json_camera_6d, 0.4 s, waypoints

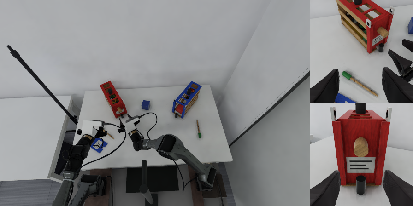R -198 101 1074, -51 -64 58, 86 -44 27, 51. L -314 127 894, 2 -36 93, 100 7 0, 50. Camera 1032, -2 -56 -83
{"right": {"position": [-0.198, 0.101, 1.074], "rotation": [-0.082, -0.630, -0.772, 0.858, -0.439, 0.267], "gripper": 0.051}, "left": {"position": [-0.314, 0.127, 0.894], "rotation": [0.069, -0.930, -0.362, 0.997, 0.072, 0.005], "gripper": 0.050}}

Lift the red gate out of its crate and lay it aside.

{"right": {"position": [-0.200, 0.093, 1.063], "rotation": [-0.062, -0.619, -0.783, 0.854, -0.439, 0.279], "gripper": 0.050}, "left": {"position": [-0.314, 0.127, 0.894], "rotation": [0.072, -0.929, -0.362, 0.997, 0.075, 0.006], "gripper": 0.050}}
